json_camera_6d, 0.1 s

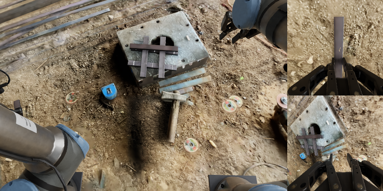R 296 -202 686, -25 33 91, 96 21 18, 44. L -526 116 822, 6 43 90, 92 -38 11, 25. Camera 748, -1 -38 -93
{"right": {"position": [0.296, -0.202, 0.686], "rotation": [0.134, -0.918, 0.375, 0.959, 0.215, 0.183], "gripper": 0.044}, "left": {"position": [-0.526, 0.116, 0.822], "rotation": [-0.387, -0.822, 0.418, 0.920, -0.376, 0.112], "gripper": 0.025}}

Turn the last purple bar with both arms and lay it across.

{"right": {"position": [0.264, -0.196, 0.687], "rotation": [0.117, -0.905, 0.410, 0.965, 0.200, 0.167], "gripper": 0.044}, "left": {"position": [-0.527, 0.102, 0.789], "rotation": [-0.374, -0.831, 0.413, 0.926, -0.363, 0.109], "gripper": 0.000}}
